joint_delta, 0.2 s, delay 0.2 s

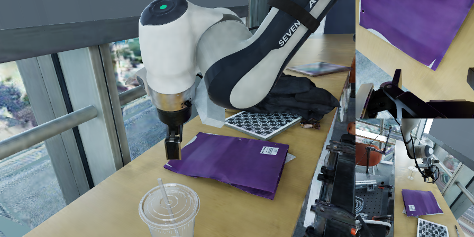R joints 32 37 -14 -103 -33 144 19, 666 168 104, 29 -36 -89, -42 78 -45, 88. Camera 326 580 405, 58 -71 -41, -80 -60 -8

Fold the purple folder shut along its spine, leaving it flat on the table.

done
